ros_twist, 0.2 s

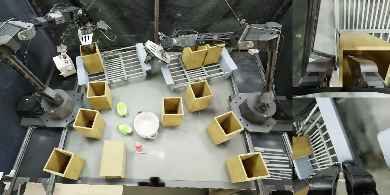R 252 54 95, 14 62 -77, -13 -76 -64, 2. L 309 355 127, 0 -1 -100, -96 -29 0, 23. Camera -380 9 831, 49 4 -87, 4 -100 -3

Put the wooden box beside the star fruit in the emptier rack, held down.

right_twist: {linear: {x: 0.000, y: 0.004, z: 0.000}, angular: {x: 0.00, y: 0.00, z: 0.00}}
right_gripper: {position: 0.003}
left_twist: {linear: {x: 0.001, y: -0.001, z: -0.003}, angular: {x: 0.00, y: -0.01, z: 0.00}}
left_gripper: {position: 0.024}
